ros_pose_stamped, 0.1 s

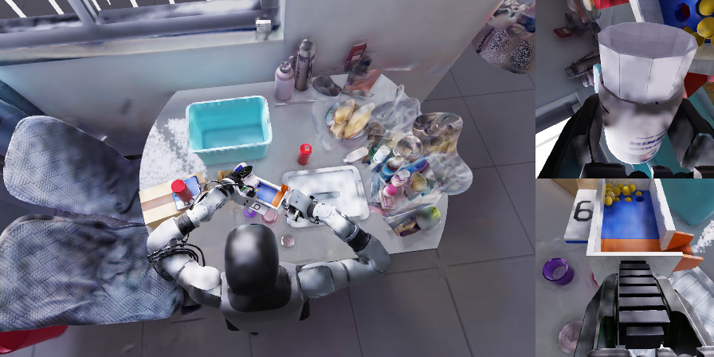R 250 -102 157, 45 63 -63, 83 -55 4, 22. L 365 26 179, 67 -55 -50, -22 49 -84, 46. Camera -21 -20 1068, 37 -2 -93, -8 -100 -1
right_pose: {position: {x: 0.2496, y: -0.1016, z: 0.1573}, orientation: {x: -0.791, y: -0.436, z: -0.386, w: 0.188}}
right_gripper: {position: 0.0220}
left_pose: {position: {x: 0.3651, y: 0.0262, z: 0.1789}, orientation: {x: -0.272, y: 0.821, z: -0.423, w: 0.269}}
left_gripper: {position: 0.0456}

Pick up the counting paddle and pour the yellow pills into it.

right_pose: {position: {x: 0.2496, y: -0.1017, z: 0.1576}, orientation: {x: -0.791, y: -0.436, z: -0.386, w: 0.187}}
right_gripper: {position: 0.0000}
left_pose: {position: {x: 0.3661, y: 0.0332, z: 0.1840}, orientation: {x: -0.351, y: 0.779, z: -0.467, w: 0.229}}
left_gripper: {position: 0.0000}
